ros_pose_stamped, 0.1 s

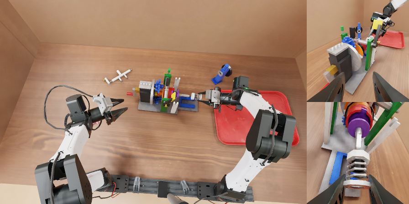R 418 -160 91, 22 86 -46, 92 -2 40, 33. L 310 195 181, 50 -86 -13, -87 -50 2, 41. Camera 36 57 868, 40 1 -92, 7 -100 2
right_pose: {position: {x: 0.4184, y: -0.1604, z: 0.0906}, orientation: {x: -0.535, y: -0.666, z: -0.472, w: 0.217}}
right_gripper: {position: 0.0327}
left_pose: {position: {x: 0.3095, y: 0.1945, z: 0.1815}, orientation: {x: 0.655, y: -0.371, z: 0.567, w: 0.334}}
left_gripper: {position: 0.0407}

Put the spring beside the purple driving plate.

right_pose: {position: {x: 0.4164, y: -0.1532, z: 0.0895}, orientation: {x: -0.539, y: -0.665, z: -0.469, w: 0.217}}
right_gripper: {position: 0.0179}
left_pose: {position: {x: 0.3094, y: 0.1946, z: 0.1816}, orientation: {x: 0.655, y: -0.371, z: 0.567, w: 0.334}}
left_gripper: {position: 0.0411}
